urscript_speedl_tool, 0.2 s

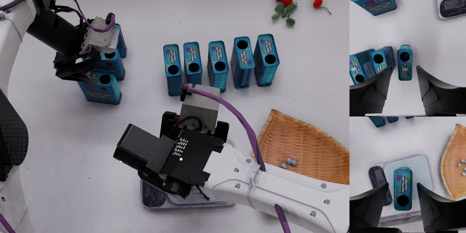R 5 726 239, 15 75 65, 97 0 -23, 61. L -198 721 416, 59 80 -10, -16 -1 -99, 55. Camera 855, -4 92 39, 100 4 0

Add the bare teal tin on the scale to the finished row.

speedl(in_tool([0.003, -0.002, -0.003, 0.01, 0.03, 0.01]), a=5) # right
rq_move(74) # right
speedl(in_tool([0.000, 0.000, 0.000, 0.00, 0.00, 0.00]), a=5) # left
rq_move(98) # left
